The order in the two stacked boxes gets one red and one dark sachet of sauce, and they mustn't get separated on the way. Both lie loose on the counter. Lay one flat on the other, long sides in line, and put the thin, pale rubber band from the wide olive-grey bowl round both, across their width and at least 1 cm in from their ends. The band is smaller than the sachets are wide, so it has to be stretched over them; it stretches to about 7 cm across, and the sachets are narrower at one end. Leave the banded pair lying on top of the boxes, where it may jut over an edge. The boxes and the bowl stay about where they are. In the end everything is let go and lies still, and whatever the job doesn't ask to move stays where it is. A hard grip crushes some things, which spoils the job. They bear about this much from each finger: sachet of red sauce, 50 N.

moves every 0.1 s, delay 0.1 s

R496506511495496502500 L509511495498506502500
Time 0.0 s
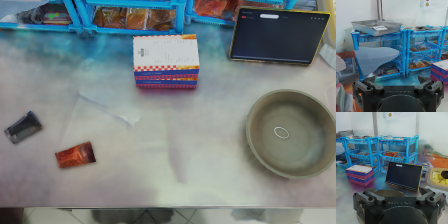C570 R613657286462528588592503539102e592666158 L389655318536528589592500462102e399670178

R491513522490493504500 L518523489496512504500
R492512522491493503500e544475507 L515524490496510503500
R492513522491493503500e546468507 L514524490496510503493e486481488
R491519523488491503500 L518526488496512504493e481477488
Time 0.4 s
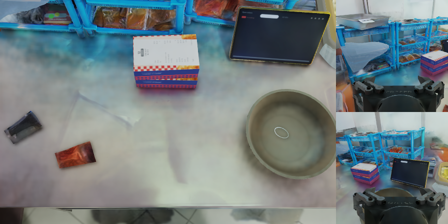C570 R610660294452536580588513546102e604660162 L396663314548534581585504448100e396666176

R492516520489493503500 L515524488495510503494
R492514520491492501500e541468522 L516524488495511503494
R490516522491489500500e547458528 L519526488496513504500
R493518518491491498500 L515524490496510503500e484481497
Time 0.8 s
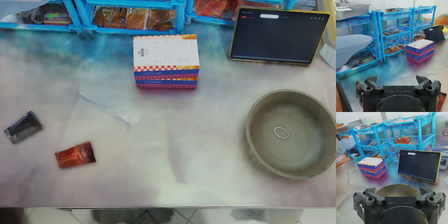C570 R605666303441544567580522556102e621648171 L404673309559541569574505433092e389659174

R493517516491491498494 L515524489496510503495e482478498
R490516517490490498494e534459538 L518527487495513505500
R492513515492491497495e529458533 L516523489496511503500
R494517511493492493470 L515522489496510503495
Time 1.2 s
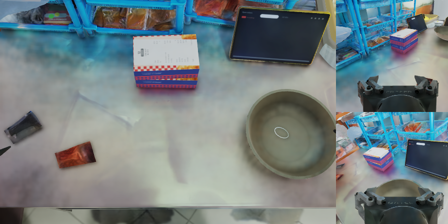C570 R602671310434553554573527563097e635634183 L411682304567548557563505422087e383651175

R492519511493491491471 L518527487495512504500e480477507
R491512510495492492479 L516522490496511504500e478474507
R492512507495492492471e513459531 L515524489496511504500
R491514506494491491476e511453536 L518526487496512504500
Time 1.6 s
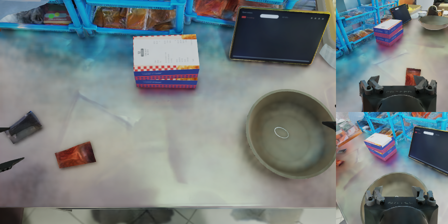C570 R598677314435563542568525569062e641619196 L418691299572555543549504413084e376644179

R494514504494492491483 L516522489496510503500
R495513502495494489495 L516521489496511503493e481477517
R494513502496495487500 L518525488496513504493e478472523
R490510499497495489500 L514523488496511504495
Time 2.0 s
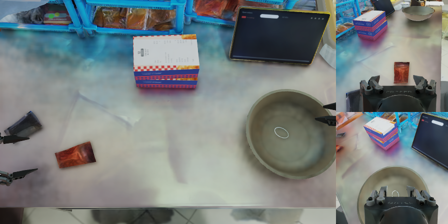C570 R596682316442576530565520573046e644605207 L425701294575560527533502405078e371639184

R489512497496494488500 L507512494497505502500
R489514497495492485500 L501503500
R487514496494491483500
R487514495494492483500 Le496490501
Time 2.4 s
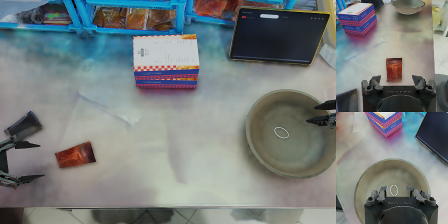C570 R593687315457588520562513577046e643593218 L427704292575562522528500404077e368634189

R487514493494494483500 Le495488502
R488512493494495482500
R491507495497496489500e484469527
R491505496497496491500e482468526
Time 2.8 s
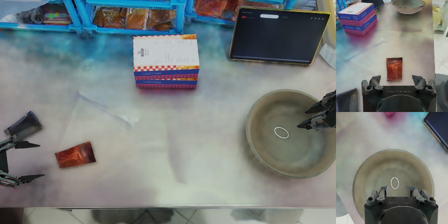C570 R588691314475596511559506581046e638581232 L427704292575562522528500404077e367632189

R497508495496497488500
R493507495497496489500 Le496490501
R495505496498497494500e481476519 Le496490501
R498504496498498495500e481477518
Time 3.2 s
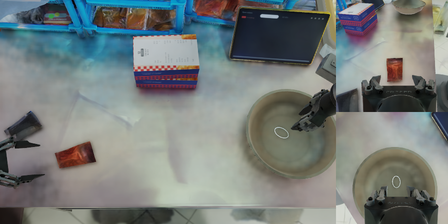C570 R586694312487599506556503582046e631571242 L427704292575563522528500404077e366631190

R499504498498499494500
R497504497498498493500
R496504496498498494500e478482518
R497504496498498494500e476480518
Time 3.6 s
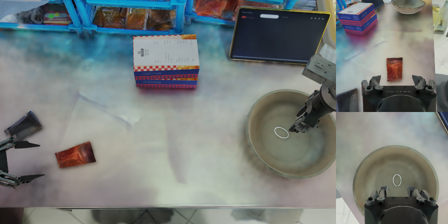C570 R585695312495600503556500583046e624565249 L427704292575562522528500404077e366630190

R499504497499498493500
R499503498499498496500
R498502497e487490507 Le498494501
Re490491504 Le498494501
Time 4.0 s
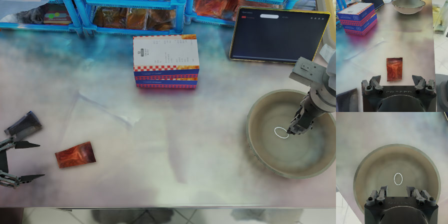C570 R584696311500600501554499584046e618560253 L427704293575562522528500404077e366630190

R503499501
hold
hold
hold
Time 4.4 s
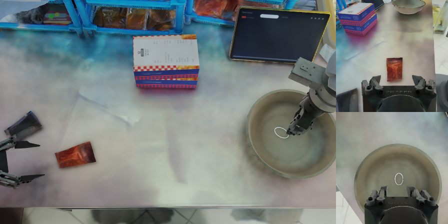C570 R585696311501600501554499584046e616559254 L427704292575562522528500404077e365629191

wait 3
L512507505
L524514509
L523511505
L521509504500501499495
L520510506500501500495
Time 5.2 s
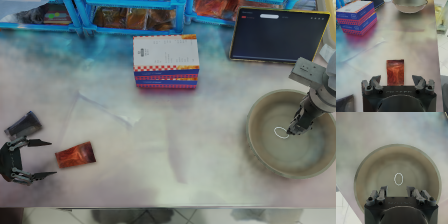C570 R585696311501600501554499584046e616559254 L435709296575562523529500404076e364629196

L520509505
L516507504
L510504502
L507504501
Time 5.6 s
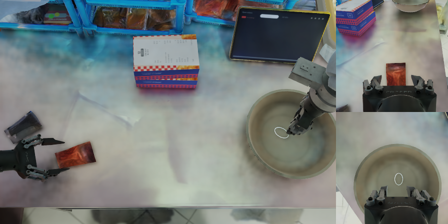C570 R585696311501600501554499584045e616559254 L441712297575563522528500404073e364630199

L507505502
L507506502
L506506502
L505506502
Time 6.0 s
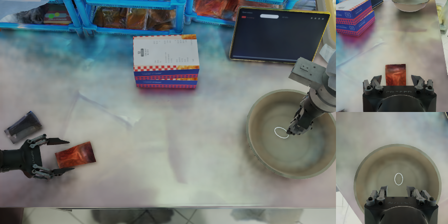C570 R585696311501600501554499584045e616559254 L443714298575563522528500404073e365632200

L505505502
L504505502
L502503501
hold
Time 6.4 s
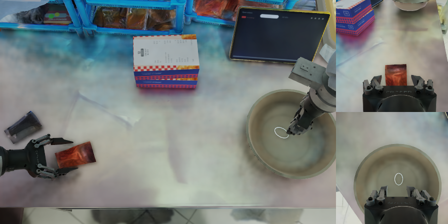C570 R585696311501600501554499584045e616559254 L445716298575562522528500404073e365634201

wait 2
L500502500
L500504500
L501505500
L501504500
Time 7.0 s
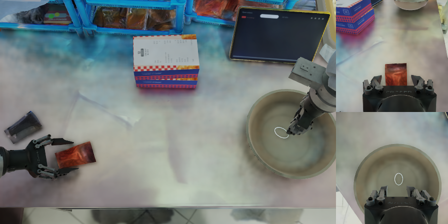C570 R585696311501600501554499584045e616559254 L445717298575563522528500404073e366635201

L500504500
L500505500
L500505500
L501504500
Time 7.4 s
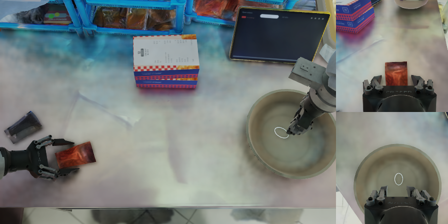C570 R585696311501600501554499584045e616559254 L445719298575562522528500404073e366636201

L500500500
L500500500
hold
hold
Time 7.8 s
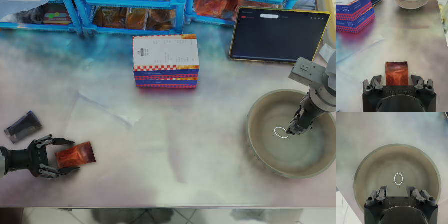C570 R585696311501600501554499584045e616559254 L445719299575562522528500404073e366637201

L500500499500500500487
L500500499500500500487
L501499499500500500475
L500500499500500500481
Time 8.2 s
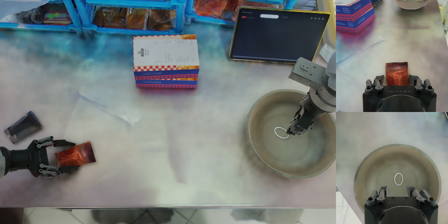C570 R585696311501600501554499584045e616559254 L445718299575562522528500404056e366637201

L500500500500500500488
L500500500500500500490
L499495500500500500491
L499490500500500500491
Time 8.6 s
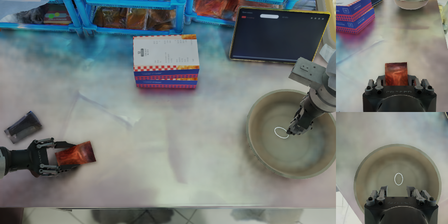C570 R585696311501600501554499584045e616559254 L445718299575562522528500404054e366635201

L501477500
L502468499
L502477500
L503492500
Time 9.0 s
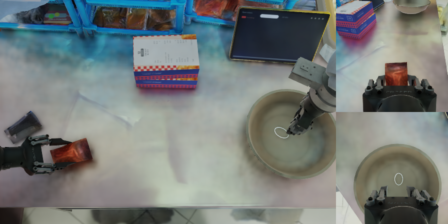C570 R585696311501600501554499584045e616559254 L444709299575563523528501404054e364631201

L502499499
L502498500
L502498500
L502498500
hold
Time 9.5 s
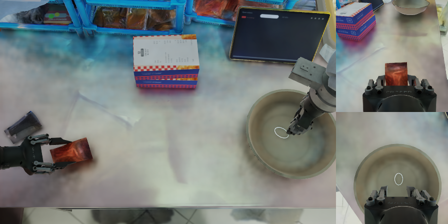C570 R585696311501600501554499584045e616559254 L445709299575562522528500404054e364630199

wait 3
L485499499500495500490
L470498499500491500490
L472500499500492500490
L471499499500491500490
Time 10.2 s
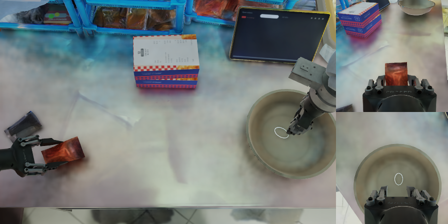C570 R585696311501600501554499584045e616559254 L437708299573562529536500407054e365629194

L466498499500490500490
L471500498500492501490
L471500499500491501490
L470499499500491500490
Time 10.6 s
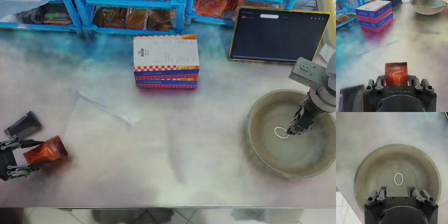C570 R585696311501600501554499584045e616559254 L426707299569562538548501412054e367631185

L471500499500492500490
L482501500500495500490
L486501499499496500490
L485500499499496500490
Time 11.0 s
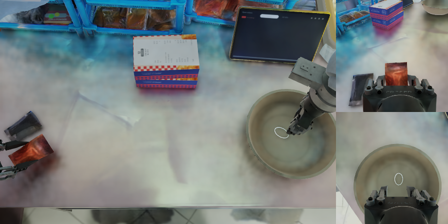C570 R585696311501600501554499584045e616559254 L418706299566562543554500416054e370632180

L484500499500495500490
L487501499500496500490e506505492
L490502499500497500490
L491500500500497501490
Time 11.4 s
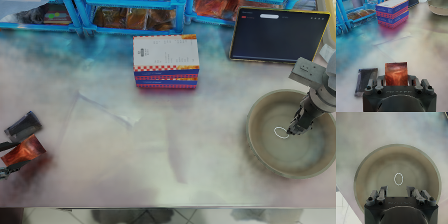C570 R585696311501600501554499584045e616559254 L413706299564562546559500419054e371633178

L491500500
L492500500500498500490
L491501500500497500490
L494501499
